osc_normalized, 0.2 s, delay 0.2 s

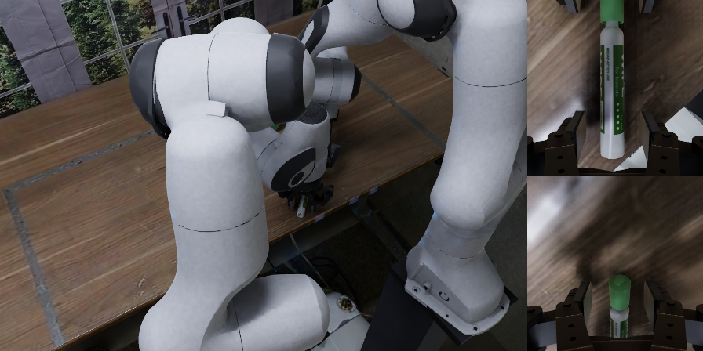R 369 -173 24, -32 34 -88, -73 -69 -1, 40. L 302 -104 24, 6 -7 -100, -73 -68 0, 40. Camera -271 384 1019, 54 -35 -77, -55 -84 0

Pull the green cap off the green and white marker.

[0.000, 0.000, 0.002, 0.000, 0.000, 0.000, 0.07, 0.000, 0.003, 0.002, 0.000, 0.000, 0.000, 0.07]
